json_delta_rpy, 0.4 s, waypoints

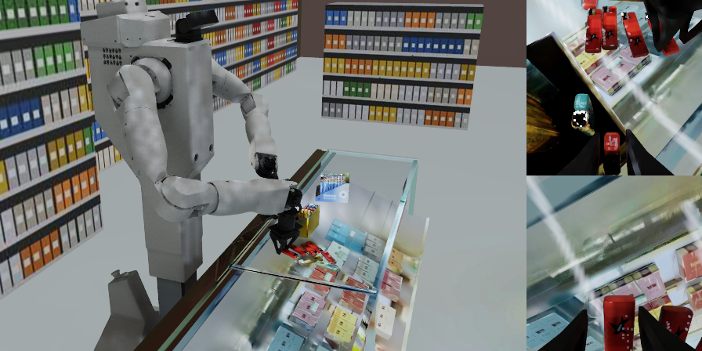R 457 -66 15, -13 7 -99, 44 90 0, 40. L 412 91 65, 53 -51 -68, -69 -72 0, 20. Camera 962 -1655 891, -32 88 -34, 94 34 0

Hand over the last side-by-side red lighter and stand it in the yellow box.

{"right": {"position": {"x": -2.5, "y": 2.8, "z": -3.5}, "rotation": {"roll": 0.2, "pitch": -0.1, "yaw": 0.5}, "grip": 0.20}, "left": {"position": {"x": 0.1, "y": -0.8, "z": 0.0}, "rotation": {"roll": 0.0, "pitch": 0.5, "yaw": 0.0}, "grip": 0.25}}
